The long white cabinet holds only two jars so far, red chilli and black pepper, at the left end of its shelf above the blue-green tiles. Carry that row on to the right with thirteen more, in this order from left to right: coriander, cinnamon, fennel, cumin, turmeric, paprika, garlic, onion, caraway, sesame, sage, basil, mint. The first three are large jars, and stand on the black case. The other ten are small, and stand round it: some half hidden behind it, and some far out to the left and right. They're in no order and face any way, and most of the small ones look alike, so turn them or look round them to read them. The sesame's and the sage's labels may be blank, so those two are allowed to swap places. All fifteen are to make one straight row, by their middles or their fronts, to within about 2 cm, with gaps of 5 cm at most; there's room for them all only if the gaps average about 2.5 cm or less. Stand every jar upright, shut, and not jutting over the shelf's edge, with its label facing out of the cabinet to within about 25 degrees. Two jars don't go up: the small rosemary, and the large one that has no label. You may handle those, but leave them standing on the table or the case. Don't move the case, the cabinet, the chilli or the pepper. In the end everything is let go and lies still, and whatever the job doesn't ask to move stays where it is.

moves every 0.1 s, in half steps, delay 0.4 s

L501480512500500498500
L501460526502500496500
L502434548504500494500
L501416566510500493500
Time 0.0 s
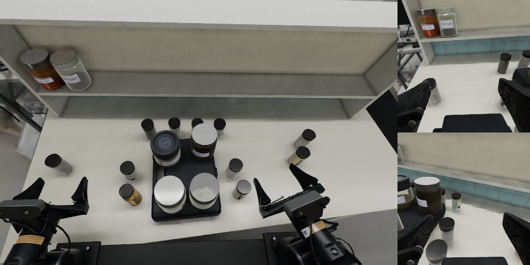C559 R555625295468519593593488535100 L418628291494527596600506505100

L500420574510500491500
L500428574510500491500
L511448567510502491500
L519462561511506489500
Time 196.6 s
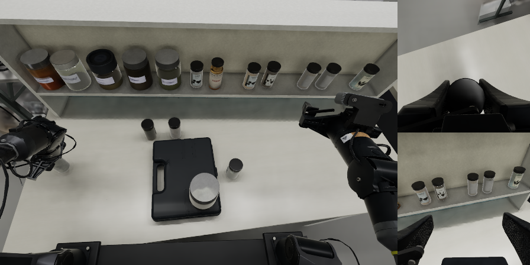C559 R585597328517539590598500481099 L387652313450586507518502598042

hold
hold
L519492511500510500490
L539486522496522498490
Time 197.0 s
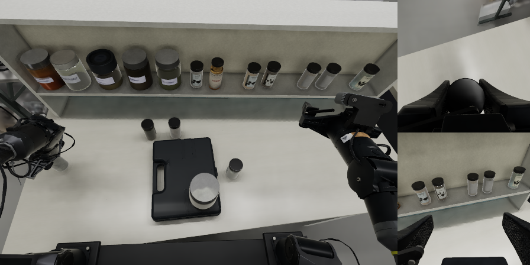C559 R585597328517539590598500481099 L386650314449586507517502599042

L560480533494532498490
L572478538494536498490
L576476538494538498490
L576476538494538498490
L576476536494538498490
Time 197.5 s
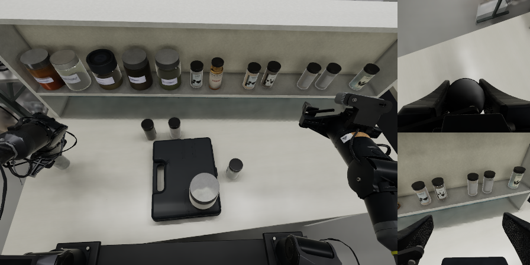C559 R585597328517539590598500481099 L388649315450586508520502598042

L576478536494538498490
L576478534494538498490
L578480534496538498490
L578482534494538498490
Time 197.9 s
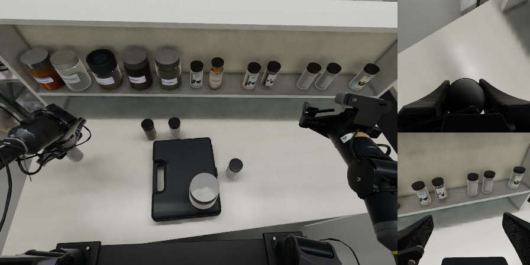C559 R585597328517539590598500481099 L400645321454587516540505592042

L578486534494538498490
L578488534494538498490
L580488532494538500490
L580488532494538500490
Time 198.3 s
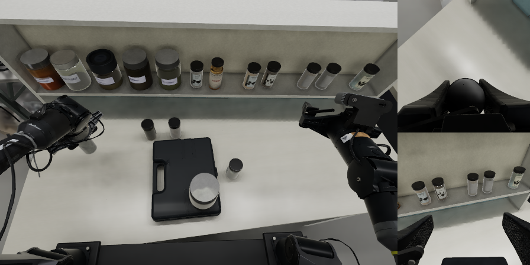C559 R585597328517539590598500481099 L413639328460588525560505580042

L580488532494538500490
L580490532494540500490
L582490532496540500490
L582492532496540500490
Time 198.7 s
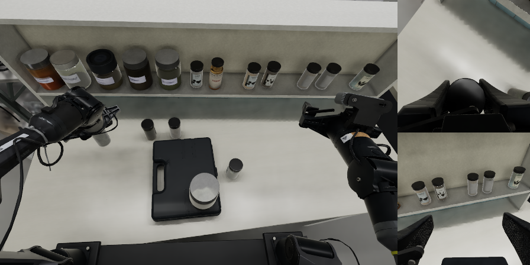C559 R585597328517539590598500481099 L426635334467589531575505565042

L584492532496540500490
L585492530496540500490
L587494528496540500490
L587496526496540500490
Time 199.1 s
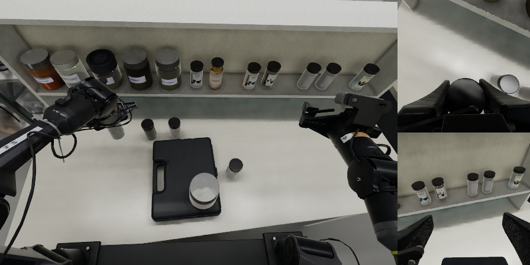C559 R585597328517539590598500481099 L437632338474590535586506550042

L587496526496540500490
L589498527498542502490
L589500525498542502490
L589504523498542502490
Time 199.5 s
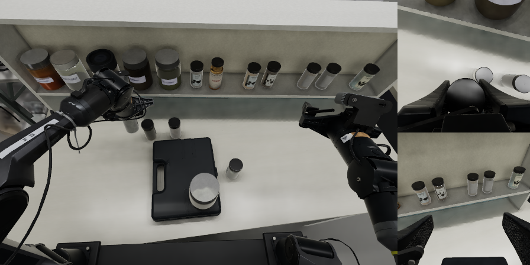C559 R585597328517539590598500481099 L449629343482591538595506531042

L589506523496542502490
L591510523496544502490
L591512521498544500490
L591514521498546500490
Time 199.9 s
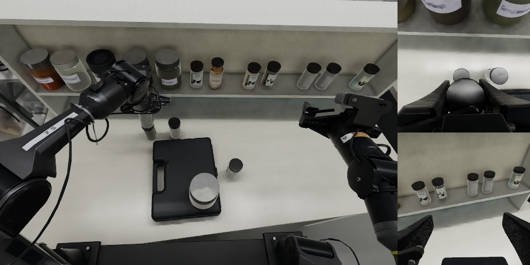C559 R585597328517539590598500481099 L463627348490591540599507509042

L591516521498546498490
L591520523500548498490
L591522523502550496490
L591526521502550494490
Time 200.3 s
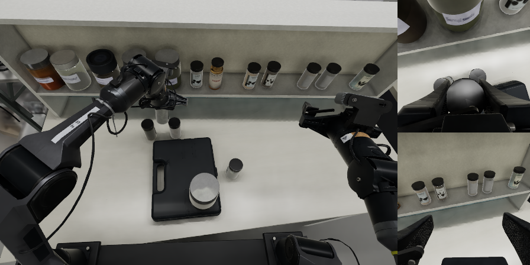C559 R585597328517539590598500481099 L478627352501592539598507483042

L589528521504550494490
L589532517504550492490
L589534515506552492490
L590536507506550492490
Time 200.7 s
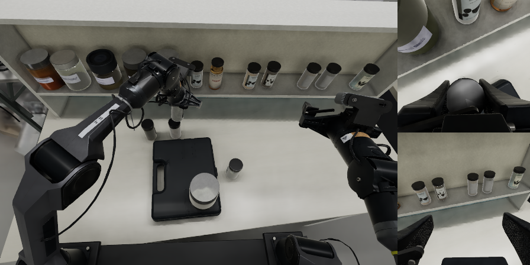C559 R585597328517539590598500481099 L489629356510592538592506461042

L590538501506550492490
L589542490506546492490
L587544480504542492490
L584546472502538492490
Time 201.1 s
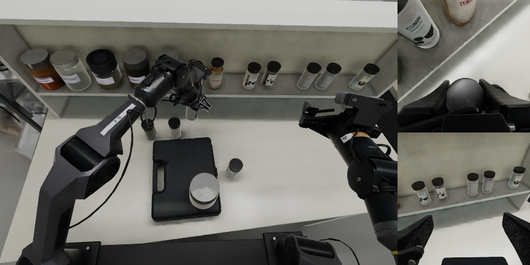C559 R585597328517539590598500481099 L504634359525591534576503435042

L584544470502536492490
L580540464502534492490
L578540460502532494490
L574540454502530494490
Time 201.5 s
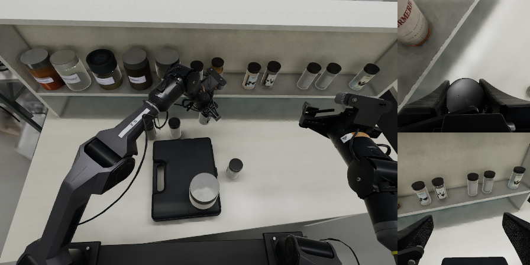C559 R585597328517539590598500481099 L516641357536589527557502418042

L573538450500528494490
L569532449500528494490
L562526453500524494490
L550518462502520494490
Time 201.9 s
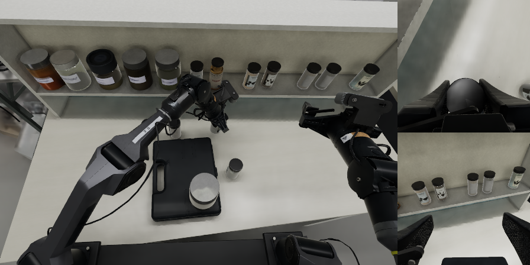C559 R585597328517539590598500481099 L527648351542589519540501409042

L540512470502516494490
L533508476502514492490
L525518485502508494490
L518524493502504494490
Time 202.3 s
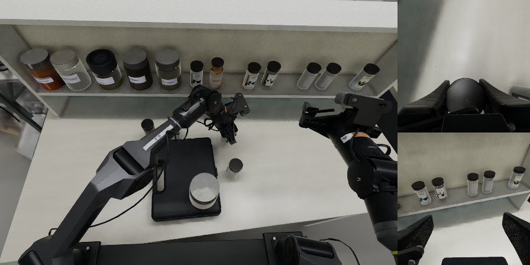C559 R585597328517539590598500481099 L536652343546588512526500403042

L516518499502500494490
L516510503502500494490
L516506503504498494490
L514510503504498494490
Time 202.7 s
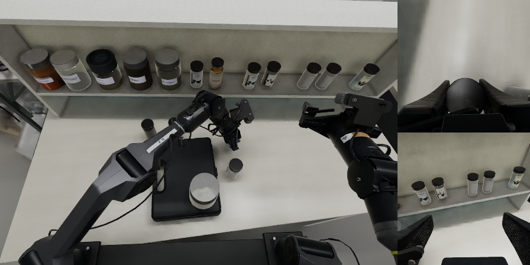C559 R585597328517539590598500481099 L539655339547588509519500402042

L514516501502500494490
L514508501502500494490
L512506501
L510506501
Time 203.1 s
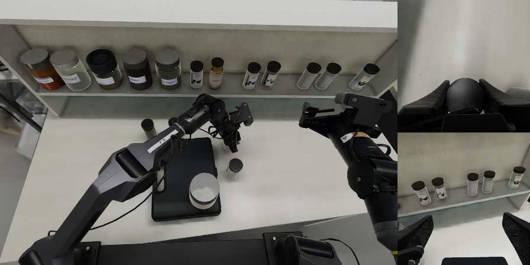C559 R585597328517539590598500481099 L539658339547588509518500402042

L510506501
L510506501
L510506501
L508506500
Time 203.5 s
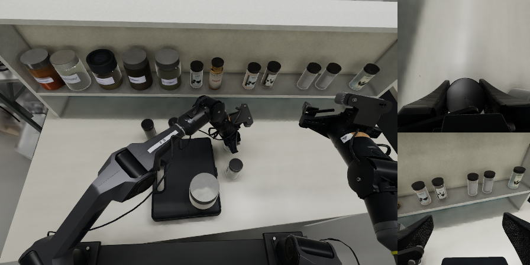C559 R585597328517539590598500481099 L540659339548587509518500402042

L506506498
L504504498
L502506498
L500506498
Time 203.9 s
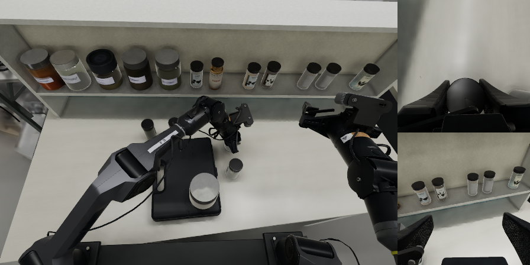C559 R585597328517539590598500481099 L540659339549587510518500402042

L500504498
L500504498
L500504498
L500504498
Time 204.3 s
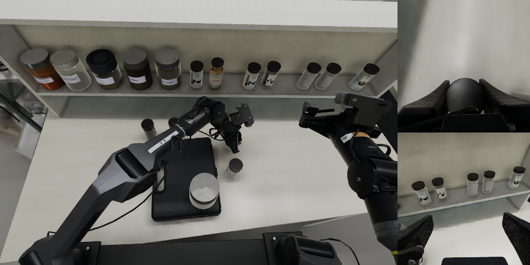C559 R585597328517539590598500481099 L541659340550586510519501402042

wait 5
L500502498500500500520
L500502498500500500520
L498502498500500500517
L498496504
L498488508
L499486510
L500488508
R486522509500494496471 L486468501
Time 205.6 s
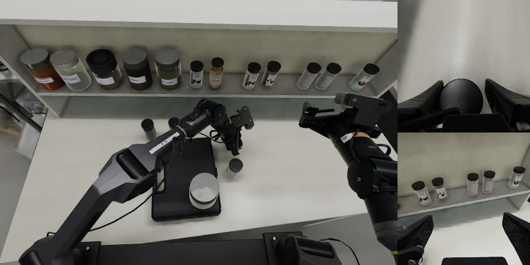C559 R585597328517539590598500481099 L541661338549587509518500402060

R469542520502488492471 L472450497
R461552526505482490482 L456432494
R461552526504482492500 L448422497500498500500
R463548524504482492500 L444426497
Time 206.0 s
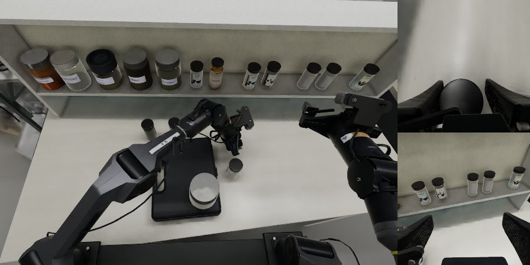C559 R585597328517539590598500481093 L541661338549587509518500402060

R461552524502478492500 L438432497500494502500
R457560526502474492500 L430442492500490502500
R465544520502478494500 L444460493498492502500
R459550520502472496500 L442464497500486502540
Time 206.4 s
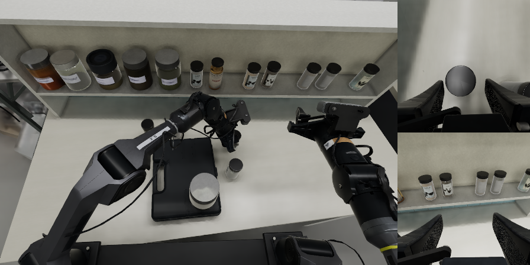C559 R580605330512536593599495489071 L536650337550586510518501402060

R455558520500466496500 L436464501502482500540
R451570518498458496500 L424464500504476500525
R449574515496454496500 L418462506506472498506
R453568510494450498500 L416464506506470498500
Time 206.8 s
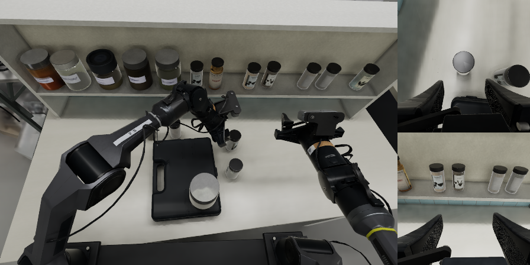C559 R574613334502535594600490502070 L526641336549586512522501403067

R458564506492448500500 L416468504506470496500
R462560500492448504500 L416470502508470496500
R464556498492448504500 L414470502508470496500
R468550498494450504500 L414470502508470496500
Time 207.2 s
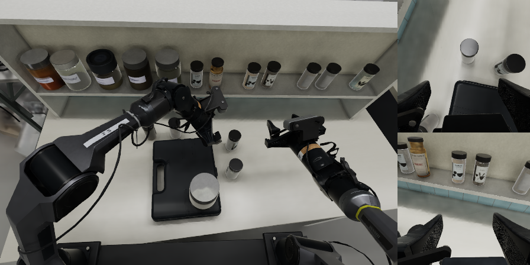C559 R568622336485536592597487521070 L517636336548586518531502405099

R470548498494450504500 L414470502508470494500
R472548495494450502500 L414470500508470494500
R474548493494448502500 L414472500508470494500
R472550491494448502500 L414472498508470494500
